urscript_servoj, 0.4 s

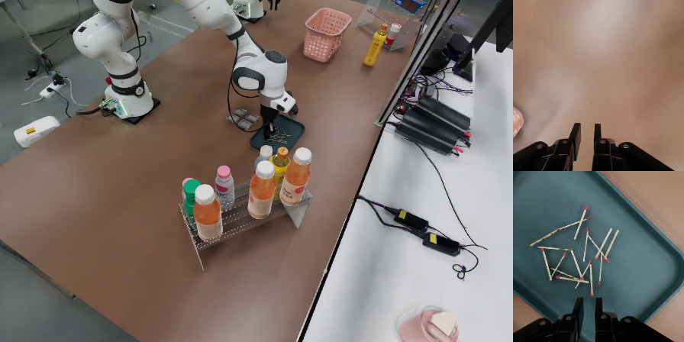R joints 5 31 8 -118 -8 148 -22, 578 -382 37, 0 0 -100, 66 -76 0, 16. L joints -58 -9 4 -129 0 125 2, 320 124 292, 4 -7 -100, -80 -60 1, 18. Camera 888 -1139 884, -24 54 -81, 87 49 6
servoj([0.0845, 0.5331, 0.1403, -2.0539, -0.1427, 2.5833, -0.3763]) # right
rq_move(210) # right
servoj([-1.0112, -0.1585, 0.0777, -2.2592, 0.0021, 2.1748, 0.0321]) # left
rq_move(202) # left

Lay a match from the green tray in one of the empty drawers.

servoj([0.0820, 0.5564, 0.1422, -2.0359, -0.1501, 2.5882, -0.3932]) # right
rq_move(209) # right
rq_move(203) # left
